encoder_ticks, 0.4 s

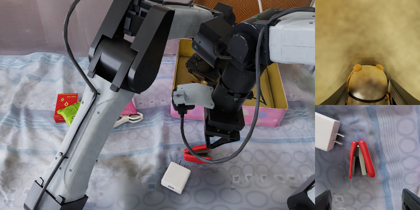R joints 36 77 55 -61 -8 -47, 182 -70 97, 2 18 -98, 99 -11 0, 72. L joints -39 138 114 -47 2 5, 417 -114 19, 22 -22 -95, -70 -72 0, 39. Camera -156 51 548, 67 -2 -74, -2 -100 0
2455,2926,2673,1358,1959,1508,72,1607,3617,3341,1508,2070,2105,39

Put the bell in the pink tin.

2463,2939,2668,1362,1961,1491,71,1605,3617,3337,1511,2066,2102,34
